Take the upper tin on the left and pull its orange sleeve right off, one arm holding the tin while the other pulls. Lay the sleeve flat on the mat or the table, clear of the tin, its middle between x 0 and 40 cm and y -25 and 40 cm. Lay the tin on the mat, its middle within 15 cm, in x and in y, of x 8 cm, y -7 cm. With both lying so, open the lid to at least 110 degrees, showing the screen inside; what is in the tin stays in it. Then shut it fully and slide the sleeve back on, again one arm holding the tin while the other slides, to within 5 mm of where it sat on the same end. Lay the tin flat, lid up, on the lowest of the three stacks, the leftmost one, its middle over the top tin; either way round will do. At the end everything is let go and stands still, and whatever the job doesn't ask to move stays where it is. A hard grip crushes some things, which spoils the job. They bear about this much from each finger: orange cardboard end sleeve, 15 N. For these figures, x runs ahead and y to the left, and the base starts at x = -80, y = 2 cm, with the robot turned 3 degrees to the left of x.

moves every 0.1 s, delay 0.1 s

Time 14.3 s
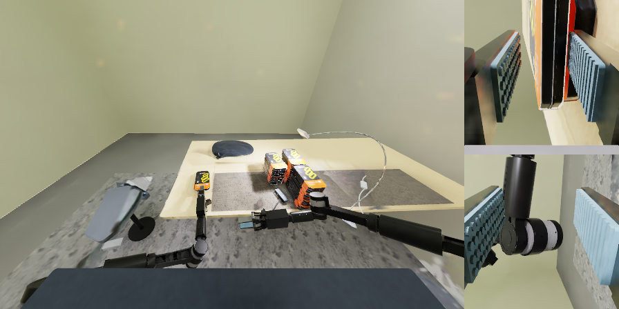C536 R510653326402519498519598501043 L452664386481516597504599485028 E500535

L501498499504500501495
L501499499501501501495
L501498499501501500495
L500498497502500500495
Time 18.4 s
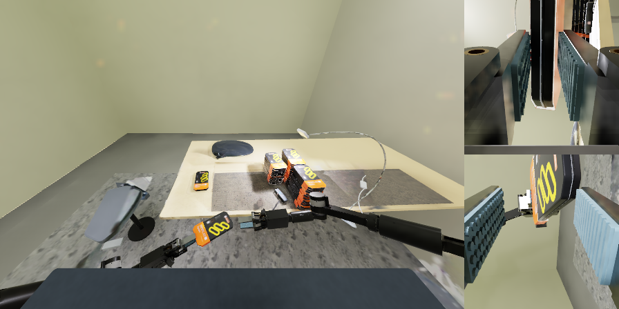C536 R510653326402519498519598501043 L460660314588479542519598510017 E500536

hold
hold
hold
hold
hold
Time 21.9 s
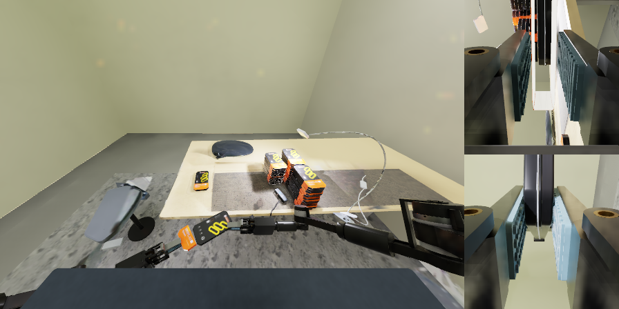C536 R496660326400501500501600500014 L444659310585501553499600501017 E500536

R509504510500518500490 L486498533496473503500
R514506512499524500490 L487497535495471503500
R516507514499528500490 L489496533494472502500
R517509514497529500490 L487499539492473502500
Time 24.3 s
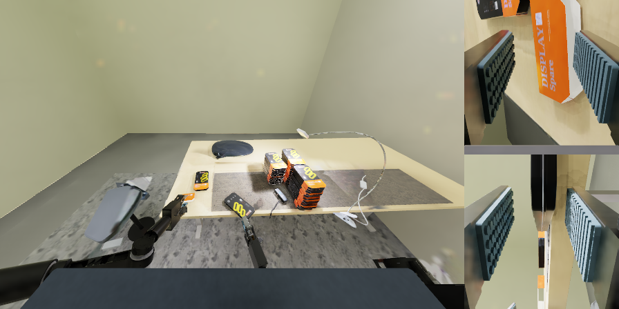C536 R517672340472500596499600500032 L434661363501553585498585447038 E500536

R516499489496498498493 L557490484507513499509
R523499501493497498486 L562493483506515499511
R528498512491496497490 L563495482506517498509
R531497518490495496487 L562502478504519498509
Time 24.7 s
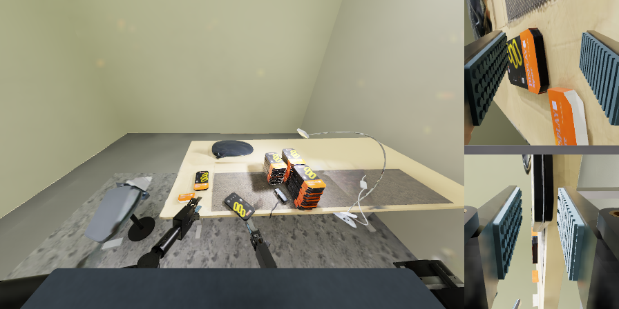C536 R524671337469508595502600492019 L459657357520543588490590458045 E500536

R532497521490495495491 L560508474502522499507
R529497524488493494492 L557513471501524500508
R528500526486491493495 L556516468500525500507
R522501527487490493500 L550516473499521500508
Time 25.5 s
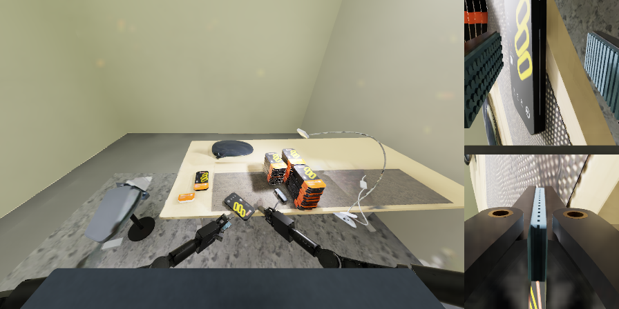C536 R540670358453541578521591465000 L501668339563541566471591471051 E500536

R484501508 L512505497500501499505
R487501501 L506502498500501500505
R490500497 L502500498500500500505
R493501496 L500499499500500500505
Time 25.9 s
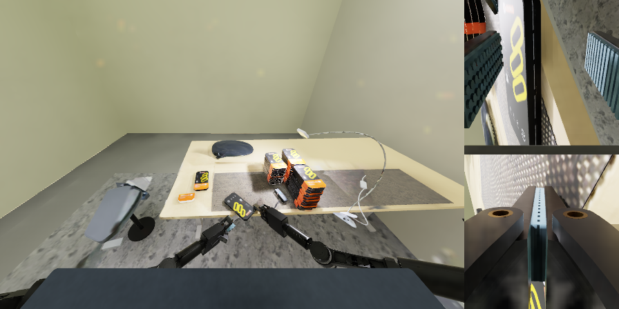C536 R534671361452543577522590464000 L506671338564540565471592472051 E500536

R495501496 L501499499500501500505
R498500496 L500499499500500500505
R499500497 L500499499500500500505
R500501498 L500499499500501500505
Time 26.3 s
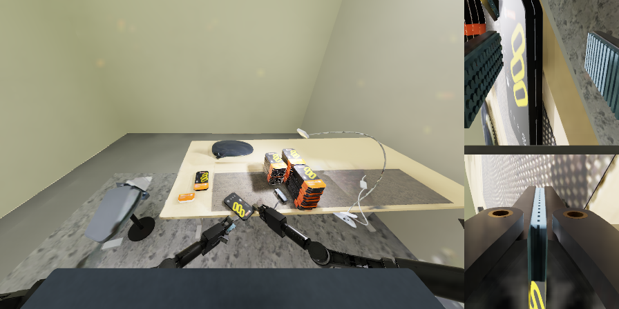C536 R533670361452542577522591464000 L506671338564540565471592472051 E500536

R499500498 L500499500500500500505
R499500498 L500500500500500500505
R499501498 L500500500500500500505
L500499500500500500505
L500500500500500500505
L500500500500500500505
L501500499500500500505
L501501500500500499505
L501503500500500499493
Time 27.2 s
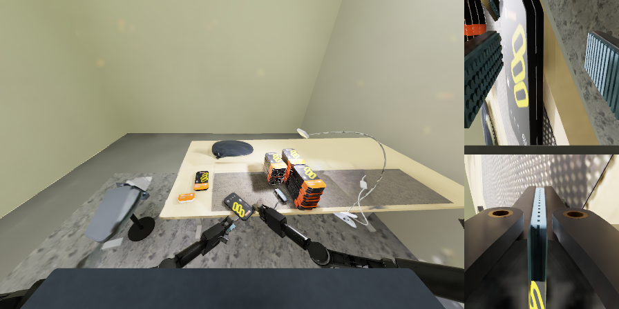C536 R533670361452542577522591464000 L506671338564540565471592472051 E500536

L502505500501500500493
L503507499501501499493
L503507499501501499486
L503506500501501500486
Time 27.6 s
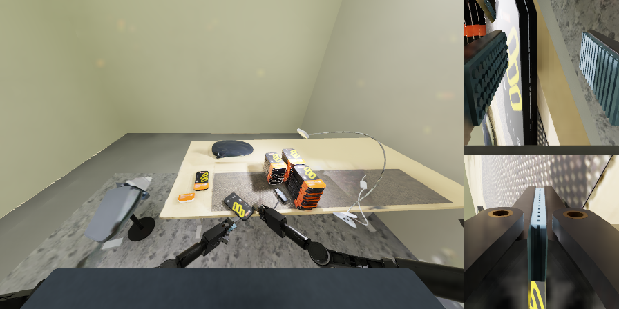C536 R532670361452542577522591464000 L507673338565539565473592473043 E500536

L504505501501500499486
L505504503501500499486
L506502504500500500486
L506500505500500500490
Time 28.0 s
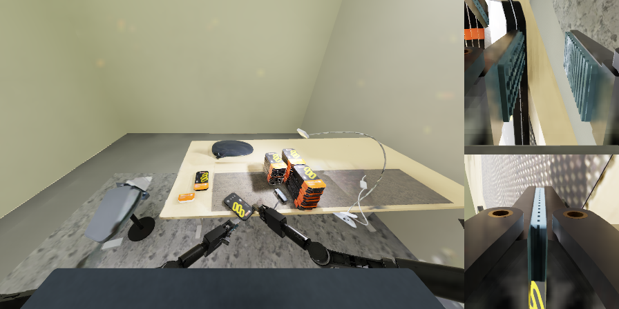C536 R532670361452542577522591464000 L509675339566537565473593474019 E500536

L506498505
L505496505
L504494504
L503490503501500498500
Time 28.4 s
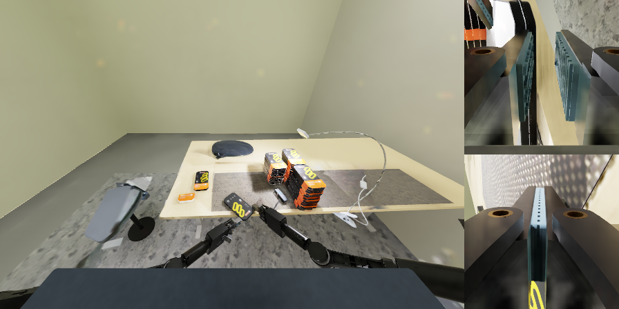C536 R533670361452542577522591464000 L511674341566537566473593474013 E500536

L503488502503500497500
L503487502505500496500
L503486503506500494500
L504487504509500492500
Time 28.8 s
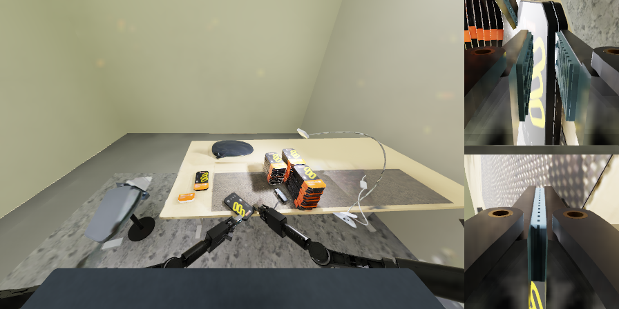C536 R533671361453543577522591464000 L512669342568530567479595478013 E500536

L504488504511500491500
R501499500 L504491503511501491500
R501499501 L505493503511501490500
R502500502 L505494502509500493500
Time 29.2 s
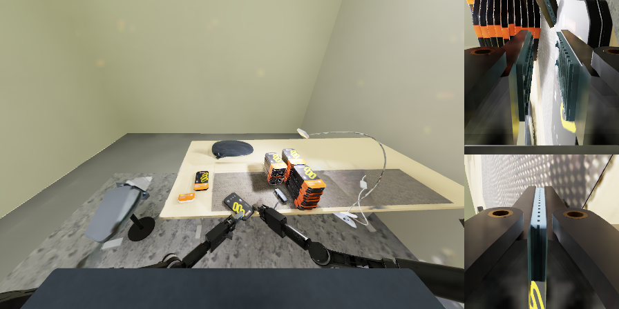C536 R533670361452542577522591464000 L513664344571510570494600493013 E500536

R503500503 L504495501505500495500
R503499504 L503496503502500498510
R503499503 L504496504500500501510
R504499501501501501500 L505495506498500501512
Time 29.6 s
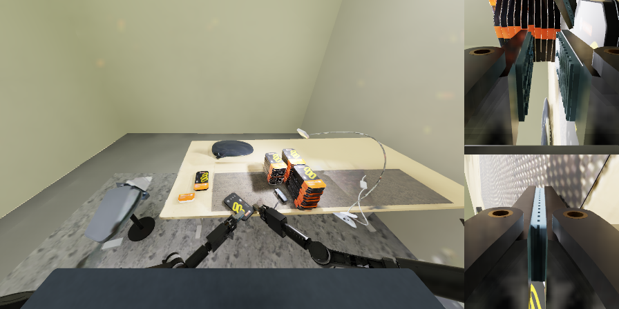C536 R533671361452543577522590463000 L515662345571501570499600499015 E500536

R505498499 L506493507498500502509
R511496495503502502500 L505492506499500502508
R518494491504503503500 L504493506499500501507
R516491487502504507514 L503495504499500500506
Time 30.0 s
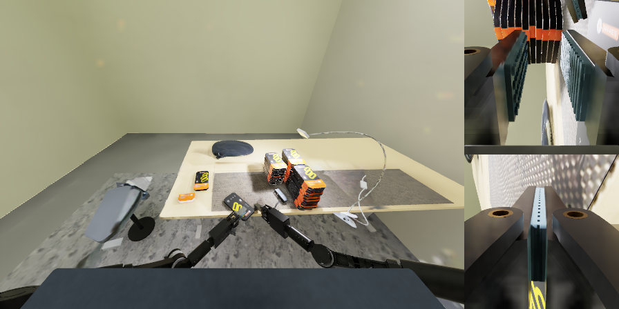C536 R537669360453539579518592466000 L517659348571504570497600497021 E500536

R514489484499507512509 L502497501500500500506
R504487482495509517522 L500499501500500500505
R496486482492510521515 L500499500500500500505
R492486483491511521527 L500499500500500500505
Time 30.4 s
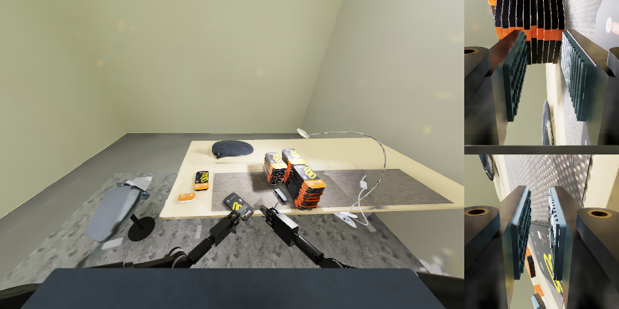C536 R541664354455533583493592460015 L518658348571504570497600497022 E500536

R491487483490511521519 L500500500500500500505
R493491487492508517518 L500501500500500500505
R495493491495505511509 L500500500500500500505
R498496496498503506505 L500499500500500500505
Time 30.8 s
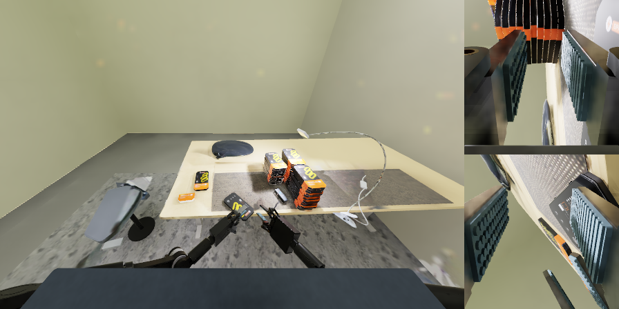C536 R538659347458531585463580453040 L518658349571504570497600497022 E500536

R499498498 L500500500500500500505
L500500500500500500505
L500500500500500500505
L500500500500500500505
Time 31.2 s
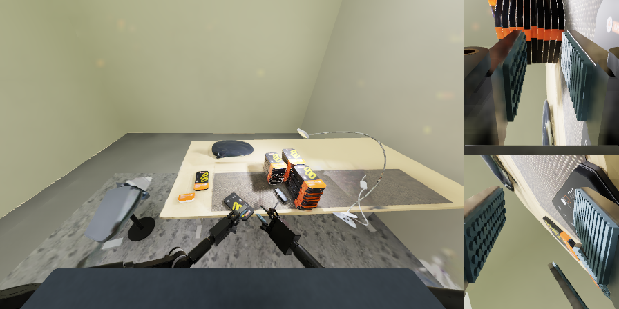C536 R537659346458531586459578452042 L518658349571504570497600497022 E500536

L500499500500500500505
R502502502501499497500 L498502498499500501505
R503503504502497495500 L496504497498500502505
R505507507504494489493 L492508493495500505514
R508510510507492483493 L488512490492499508514
R510512513509490480486 L485515488490499509521
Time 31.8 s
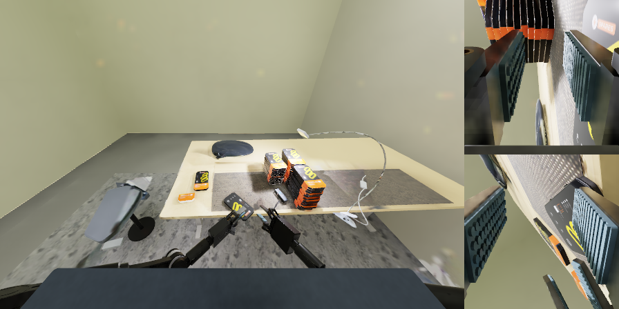C536 R538661348457532584473585454038 L516660347570512570491599492027 E500536

R512514515510489478486 L483517486489499509516
R508513516508490480486 L483517486490499509520
R504512516506491482486 L484516487490499508515
R496510518503493488489 L488511491492499506513
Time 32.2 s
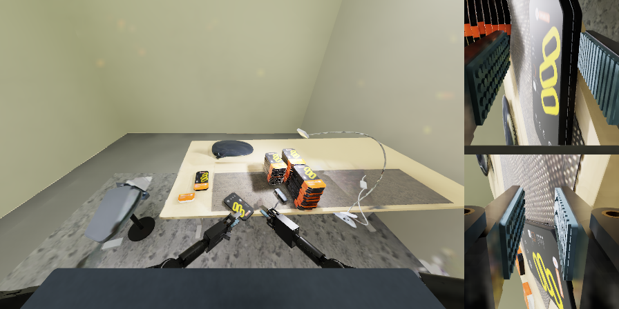C536 R542667354454535582508593465017 L509667341566532568476595478045 E500536

R489508519499495493490 L492507494494499504509
R485505515497497496495 L496504497497500502507
R484503512497499498500 L499501499499500500506
R486501505 L500500499500500500505
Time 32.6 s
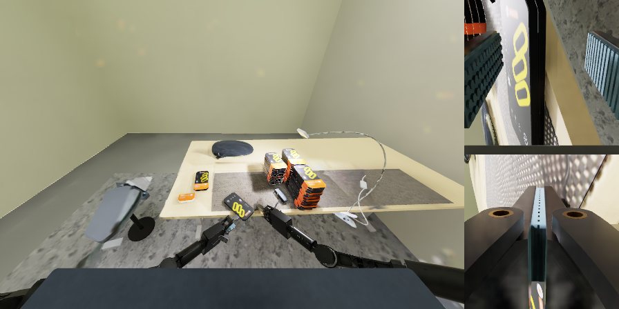C536 R538671361453541578521591465000 L506670338564541565471591472051 E500536

R489500499498499500500 L500500500500500500505
R493501496 L500500500500500500505
R495500496 L500500500500500500505
R496500497 L500499500500500500505
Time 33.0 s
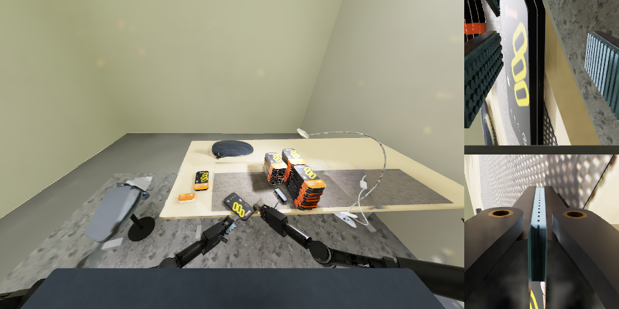C536 R534671361452543577522590464000 L506670338564541565471591471051 E500536

R497499498 L500499500500500500505
L500500500500500500505
L500500500500500500505
L500500500500500500505
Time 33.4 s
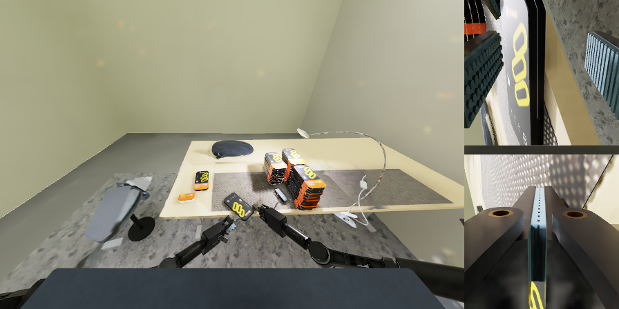C536 R533671361452543577522590464000 L506670338564541565471591471051 E500536

L500500500500500500505
L500501500500500500505
L501501500500500500505
L502503500501501499493
L502505500501501499493
L503507500501501500493
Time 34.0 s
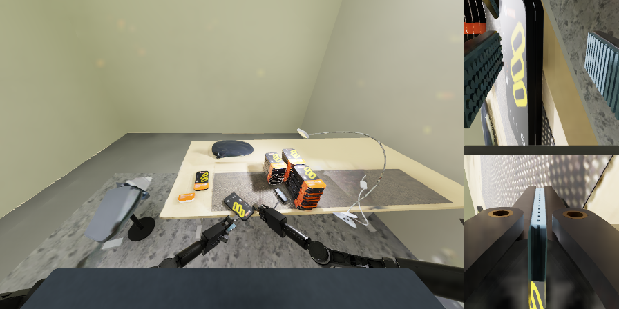C536 R533671361452543577522590464000 L506671339564540565472592472049 E500536

L504508500501501499486
L504507501501501499486
L504506502501501499486
L505503503501501499486
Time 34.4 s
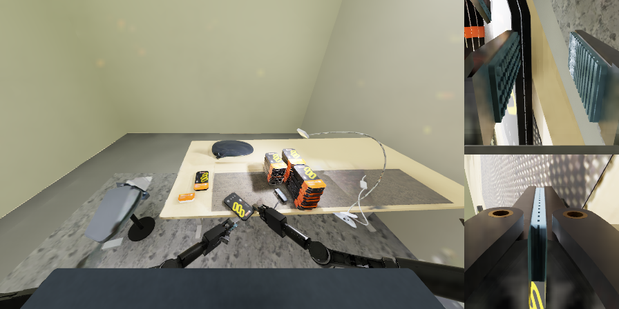C536 R533671361452543577522590464000 L507674339566538565473593473030 E500536

L506502504501501500486
L507500505500500500490
L507499506
L505496505
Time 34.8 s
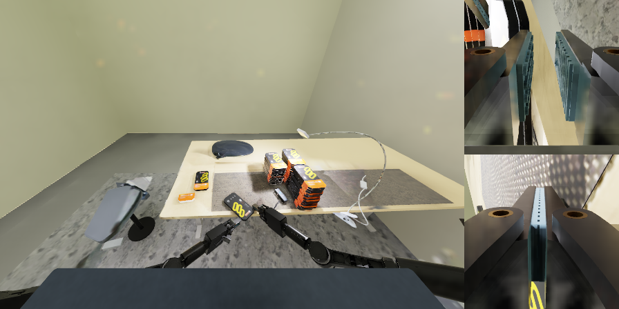C536 R533671361452543577522590464000 L510675341566537565473593474013 E500536

L504494503
L504491503502500498500
L503488502503500497500
L503486502505501496500
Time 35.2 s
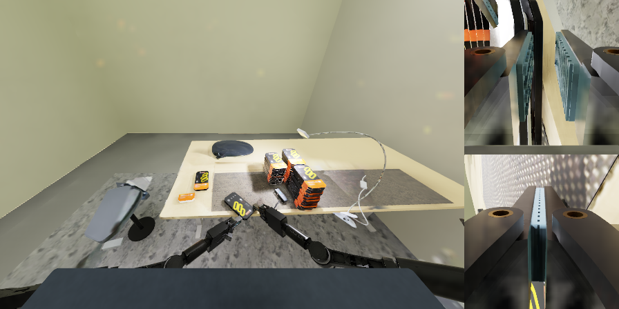C536 R534670361453542577522591464000 L511673342567535565475594475013 E500536

L504485503506500494500
L504487504509500493500
L505488504510500490500
R500500500 L505491503511501490500
